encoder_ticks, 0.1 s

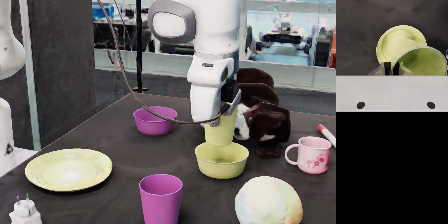R joints -1 11 -1 -111 8 124 39, 602 -2 135, -1 11 -99, 0 99 11, 2. Camera 844 -886 482, -35 87 -34, 93 37 0
2040,2178,2035,785,2143,3454,2491,2

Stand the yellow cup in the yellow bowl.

2037,2192,2036,795,2149,3464,2478,0
